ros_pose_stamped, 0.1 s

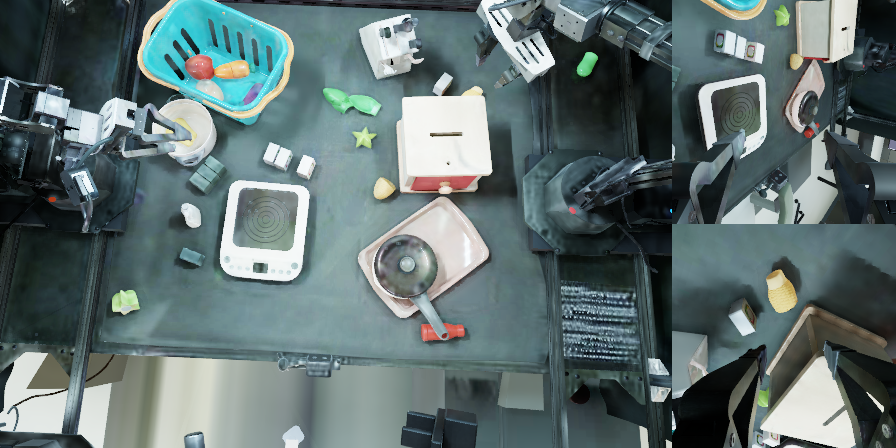R 203 -279 135, -2 3 -100, -84 -54 0, 44. L 5 229 235, -2 -79 -61, -3 -61 79, 62. Camera -269 -26 942, 22 1 -98, 5 -100 0
right_pose: {position: {x: 0.2029, y: -0.2792, z: 0.1348}, orientation: {x: -0.878, y: 0.479, z: 0.018, w: 0.008}}
right_gripper: {position: 0.0440}
left_pose: {position: {x: 0.0055, y: 0.2288, z: 0.2349}, orientation: {x: 0.897, y: -0.015, z: -0.001, w: 0.441}}
left_gripper: {position: 0.0624}

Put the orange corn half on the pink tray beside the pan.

right_pose: {position: {x: 0.2087, y: -0.2803, z: 0.1108}, orientation: {x: -0.899, y: 0.431, z: 0.061, w: 0.037}}
right_gripper: {position: 0.0529}
left_pose: {position: {x: 0.0055, y: 0.2288, z: 0.2348}, orientation: {x: 0.897, y: -0.015, z: -0.001, w: 0.441}}
